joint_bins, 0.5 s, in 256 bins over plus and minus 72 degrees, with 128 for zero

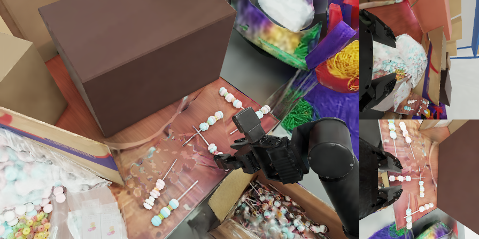R joints 6 -44 -24 -130 -94 89 -38, 372 -322 78, 51 14 -85, 26 -96 0, 45. L joints 26 27 75 -153 8 76 -88, 263 434 265, 75 -32 -58, -40 -92 0, 82. Camera 142 -48 853, 43 -21 -88, -36 -93 4

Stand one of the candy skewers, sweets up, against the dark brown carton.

109 100 164 147 94 109 105 137 128 128 128 128 128 128 128 255
